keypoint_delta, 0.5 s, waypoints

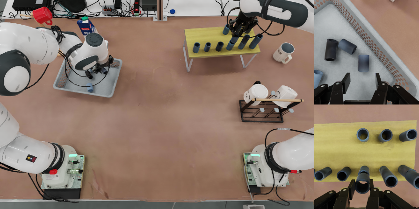R 395 766 681, 0 100 1, 100 0 7, 32. L -333 975 611, -16 97 20, 76 -1 65, 54. Camera 1046, -1 93 36, 100 1 0

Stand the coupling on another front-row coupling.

R499506501532499503468499498 L494522509497499497504500503
